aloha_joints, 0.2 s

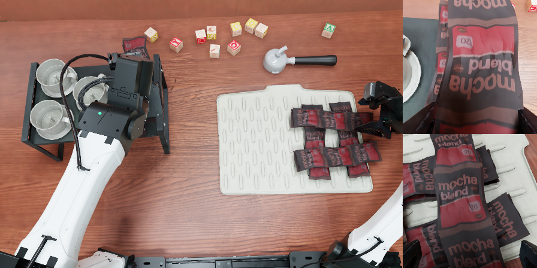R joints -33 129 99 -74 -38 -111, 369 -377 74, 18 61 -77, 95 -31 -2, 77. L joints -17 82 72 -43 -16 -18, 374 186 235, 63 9 -77, 12 -99 -2, 57. Camera 25 36 895, 35 2 -94, -3 -100 -3
[-0.290, 1.430, 1.263, -0.758, -0.283, -0.308, 0.56, -0.572, 2.258, 1.727, -1.296, -0.655, -1.933, 0.77]

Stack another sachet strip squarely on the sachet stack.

[-0.234, 1.406, 1.209, -0.726, -0.223, -0.235, 0.16, -0.544, 2.284, 1.701, -1.250, -0.655, -1.957, 0.77]
